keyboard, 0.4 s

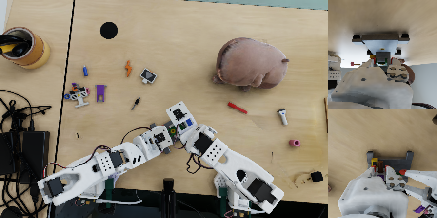R 61 615 -1, -7 99 10, -87 -1 -49, 19. L 3 623 3, 75 57 33, -42 1 91, 29. Camera 669, 0 99 12, 100 0 0

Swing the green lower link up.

R> d29 r27 s10 k1 e27 j4 x1 L> x1
